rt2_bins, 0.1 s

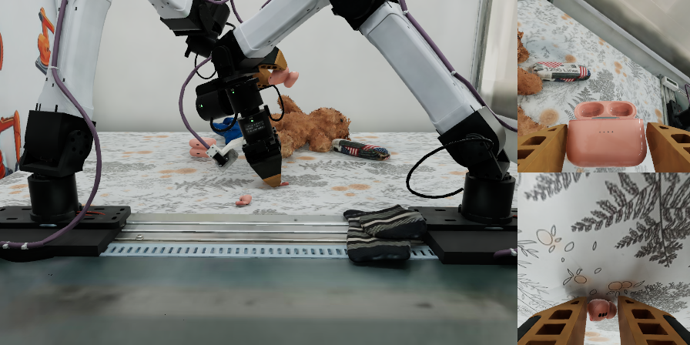R 225 -12 13, 0 -33 -94, 100 1 0, 22. L 387 -16 202, 6 -92 -39, -83 -26 50, 60. Camera -617 -5 263, 96 3 -27, 3 -100 0

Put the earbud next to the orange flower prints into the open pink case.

0 129 127 131 129 125 127 211 128 128 128 128 128 128 117
